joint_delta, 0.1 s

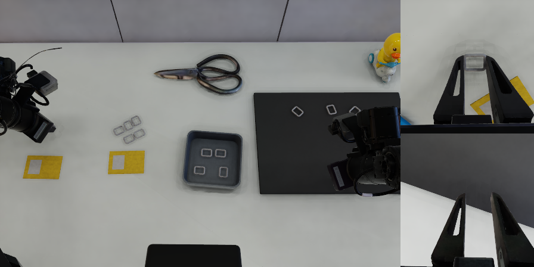R joints 5 93 -58 36 7 -15, 277 -288 72, 31 13 -94, 35 -94 -1, 27. L joints 8 115 -80 40 -15 42, 381 344 40, 28 -20 -94, -59 -81 0, 24. Camera -14 -11 855, 42 1 -91, 2 -100 0

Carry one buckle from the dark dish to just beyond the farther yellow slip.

R500500500500500500499 L521519532454501499476
